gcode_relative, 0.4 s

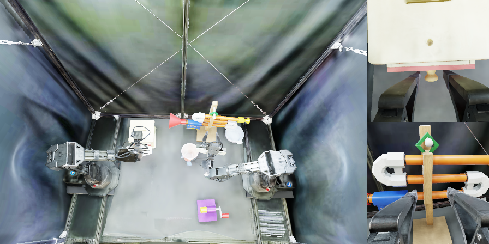R 194 -156 269, 99 -12 0, -12 -99 -1, 40. L 176 244 79, 56 3 -83, 4 -100 -1, 33. Camera -228 11 1225, 45 -1 -89, 2 -100 3

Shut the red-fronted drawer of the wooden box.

T1 G91 G1 X0.0 Y0.0 Z0.0 A0.0 B0.0 C0.0 S40.4
T2 G91 G1 X15.1 Y1.1 Z0.0 A0.0 B0.0 C0.0 S32.9
